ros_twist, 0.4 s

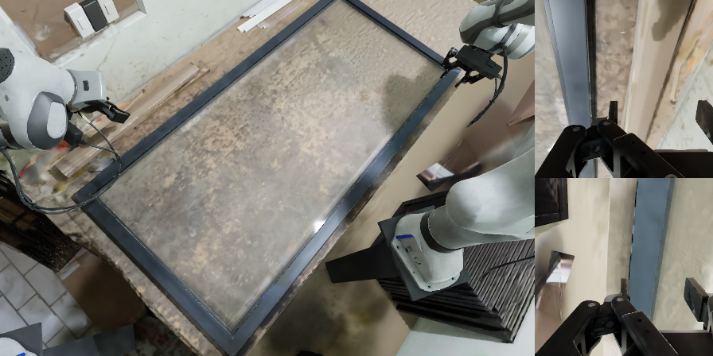R 461 -887 102, 2 -2 -100, 81 58 1, 53. L 572 196 118, 32 -29 -90, 80 60 9, 73. Camera 3 1 868, 32 -20 -93, -29 -95 10

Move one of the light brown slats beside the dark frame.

right_twist: {linear: {x: 0.017, y: -0.039, z: -0.047}, angular: {x: 0.05, y: 0.06, z: -0.14}}
right_gripper: {position: 0.053}
left_twist: {linear: {x: 0.052, y: -0.066, z: -0.056}, angular: {x: 0.00, y: 0.02, z: -0.14}}
left_gripper: {position: 0.073}
